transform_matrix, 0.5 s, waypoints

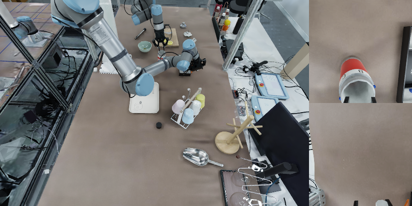R 719 -154 123, 45 24 -86, -88 0 -47, 44. L 409 11 173, 17 -14 -98, 99 0 17, 35. Camera 413 -1138 1000, -3 58 -81, 100 6 0
right matrix: 0.111 -0.884 0.453 0.719 -0.970 0.003 0.243 -0.154 -0.217 -0.467 -0.857 0.123; gripper: 0.044
left matrix: 0.022 0.985 0.170 0.409 0.990 0.002 -0.139 0.011 -0.138 0.171 -0.976 0.173; gripper: 0.035

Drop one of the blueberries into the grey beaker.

right matrix: 0.111 -0.884 0.453 0.719 -0.970 0.003 0.243 -0.154 -0.217 -0.467 -0.858 0.123
left matrix: 0.023 0.985 0.170 0.410 0.990 0.001 -0.141 0.011 -0.139 0.171 -0.975 0.198; gripper: 0.046
